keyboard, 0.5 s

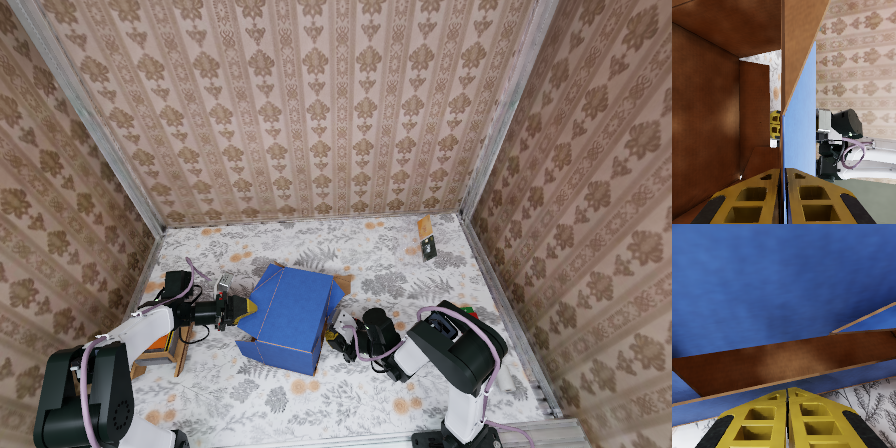R -26 853 362, -83 44 36, 40 2 92, 0. L -224 743 384, 92 32 24, 34 -94 -7, 3. Camera 896, -1 74 67, 100 1 0

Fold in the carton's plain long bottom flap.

R> d1 s1 L> x3
